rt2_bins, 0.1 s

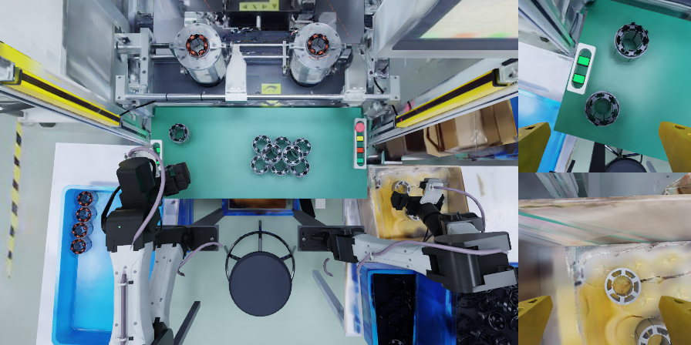R 144 -524 140, 58 3 -81, -2 -100 -5, 94. L 201 259 345, 44 12 -89, 27 -96 1, 94. Camera 169 -4 1078, 5 0 -100, 0 -100 0

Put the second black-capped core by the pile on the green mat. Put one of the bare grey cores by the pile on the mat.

0 126 124 121 127 126 128 0 126 128 121 128 128 130 0
